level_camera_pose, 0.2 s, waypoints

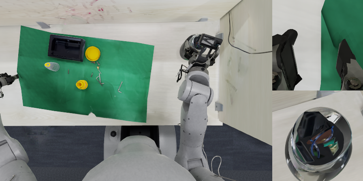R 252 663 175, 27 50 82, 95 0 -31, 121. L -694 806 51, -9 94 33, 97 0 24, 37. Camera 843, -4 100 -2, 100 4 0
R563666294527550582595500469121 L326702263491594533597500524037

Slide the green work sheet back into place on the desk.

R563667295527550582595500469121 L326702263492594533597500524036
